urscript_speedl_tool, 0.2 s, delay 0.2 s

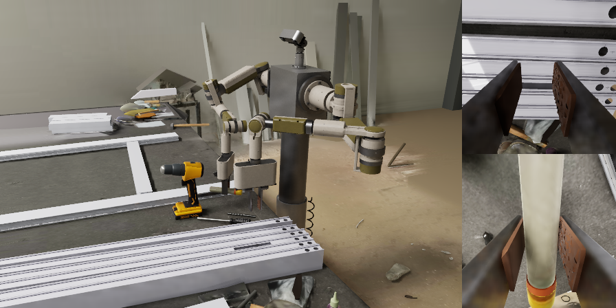R -23 791 1682, -1 100 -1, 25 1 97, 27. L 86 673 1301, 1 100 0, 96 -1 29, 26. Camera 865, 0 34 94, 100 0 0

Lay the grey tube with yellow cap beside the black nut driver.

speedl(in_tool([0.018, 0.008, 0.057, 0.01, 0.01, 0.01]), a=5) # right
rq_move(255) # right
speedl(in_tool([0.000, 0.000, 0.000, 0.00, 0.00, 0.00]), a=5) # left
rq_move(175) # left
